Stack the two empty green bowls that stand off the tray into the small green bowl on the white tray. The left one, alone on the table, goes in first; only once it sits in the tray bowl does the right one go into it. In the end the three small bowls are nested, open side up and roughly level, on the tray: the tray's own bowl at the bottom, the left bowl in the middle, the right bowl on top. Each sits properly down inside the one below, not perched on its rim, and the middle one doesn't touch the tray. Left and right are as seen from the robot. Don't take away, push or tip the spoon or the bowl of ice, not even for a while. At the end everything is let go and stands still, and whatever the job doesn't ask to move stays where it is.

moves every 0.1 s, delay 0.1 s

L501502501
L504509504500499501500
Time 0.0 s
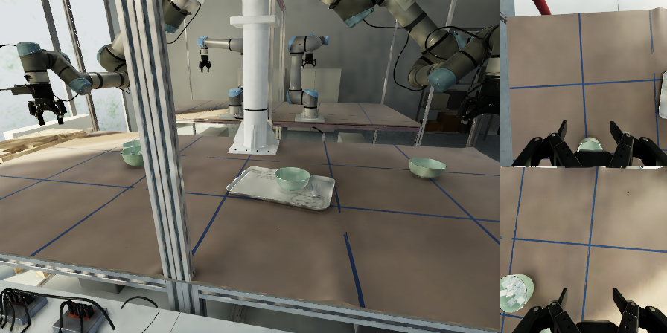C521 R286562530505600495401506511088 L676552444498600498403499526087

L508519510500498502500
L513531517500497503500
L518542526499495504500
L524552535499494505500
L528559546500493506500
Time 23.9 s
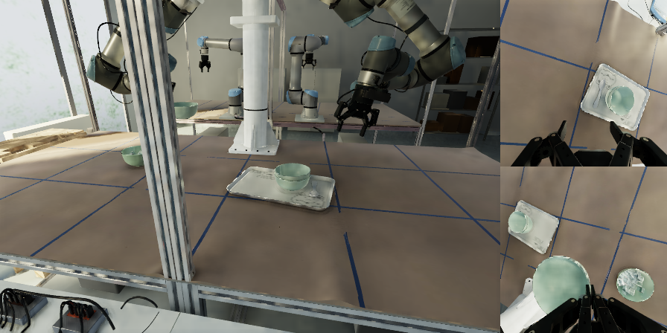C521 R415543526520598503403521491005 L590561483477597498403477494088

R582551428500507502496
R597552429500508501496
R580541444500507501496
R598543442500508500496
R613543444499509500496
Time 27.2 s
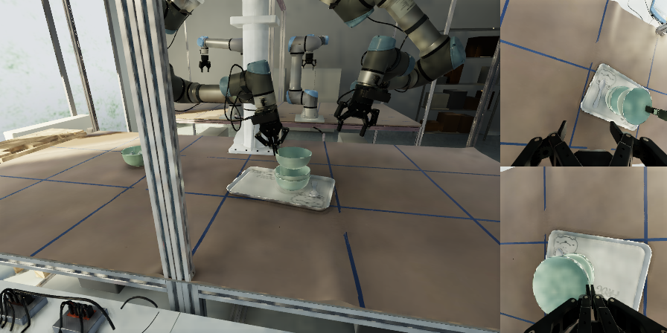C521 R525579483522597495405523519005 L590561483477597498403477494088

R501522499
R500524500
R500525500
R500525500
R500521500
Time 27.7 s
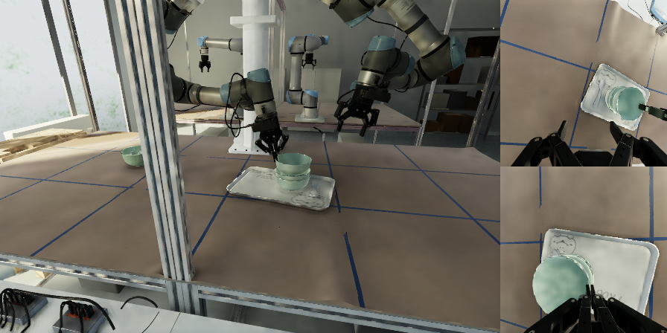C521 R525585483522597495405523519005 L590561483477597498403477494088

R499517500
R499512500500500500525
R499507500500500500525
R499504500500500500525
R499503500500500501525
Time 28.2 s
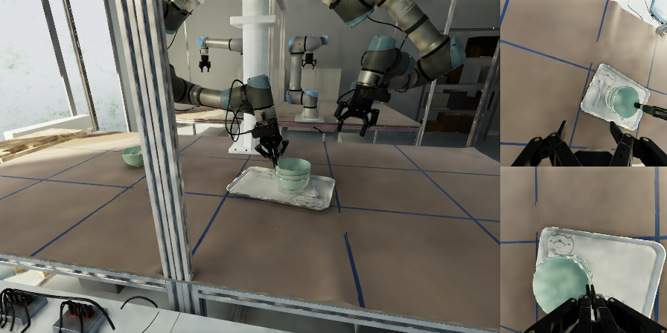C521 R525589482522597495405523519019 L590561483477597498403477494088

R499502500500500501511
hold
hold
hold
hold
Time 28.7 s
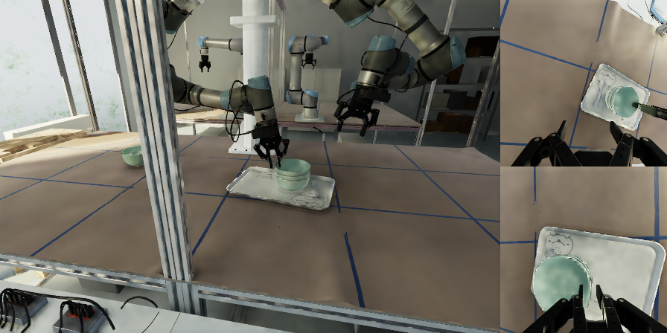C521 R525590482522598495404522519030 L590561483477597498403477494088

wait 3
R498489501
R495479501
R484463503500500499540
R471453504500501500540
R457449507500501500540
R448446509500501500540
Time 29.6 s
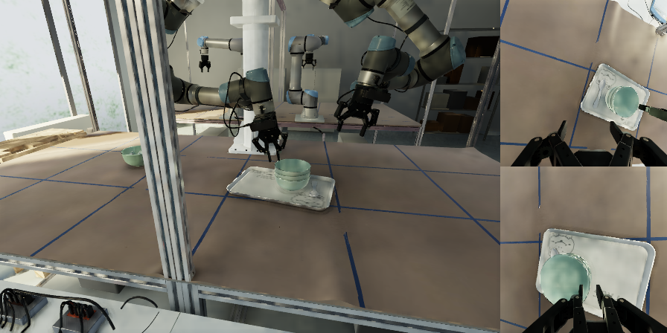C521 R521580483522597495404522519047 L590561483477597498403477494088

R448451510500500500540
R450456509500500500525
R462469507500500500518
R474481505500500500517
R484490503
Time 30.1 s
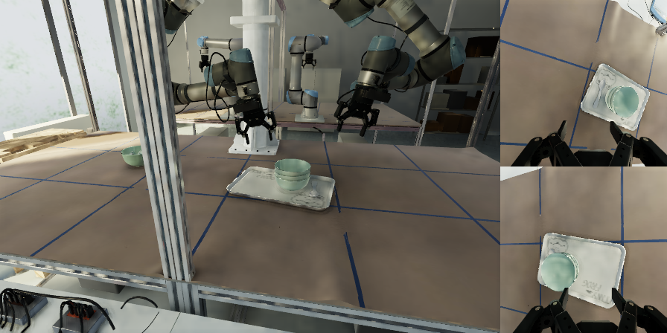C521 R509568486522597495405523519086 L590561483477597498403477494088

R491496501
R494498500
R496500499
R497500499
hold
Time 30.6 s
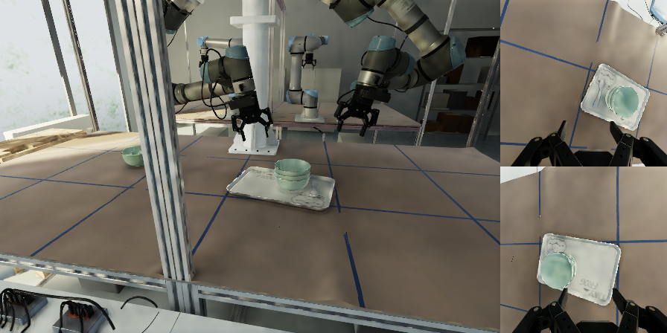C521 R506566486522597495405523519088 L590561483477597498403477494088

hold
hold
hold
hold
hold
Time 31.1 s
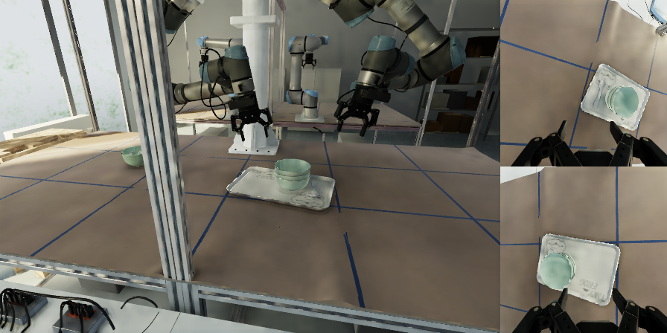C521 R506566486522597495405523519088 L590561483477597498403477494088

hold
hold
hold
hold
hold
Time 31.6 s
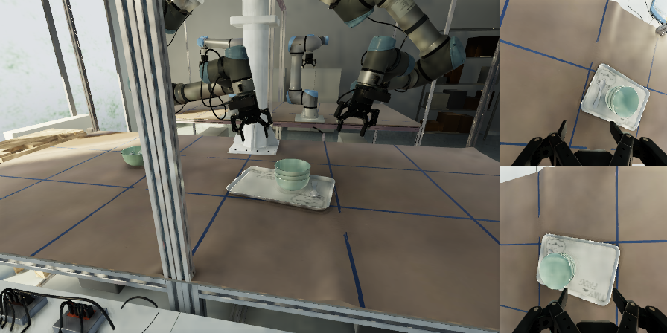C521 R506566486522597495405522520088 L590561483477597498403477494088

hold
hold
hold
hold
hold
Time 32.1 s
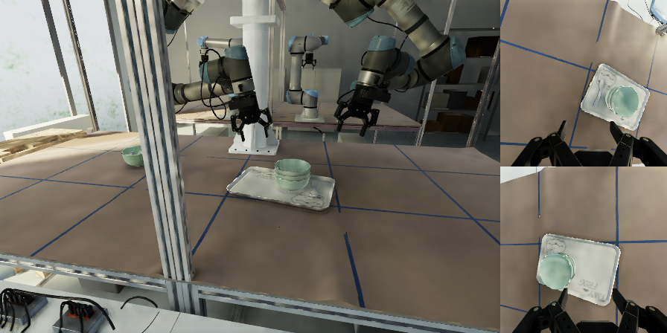C521 R506566486522597495405522519088 L590561483477597498403477494088

done
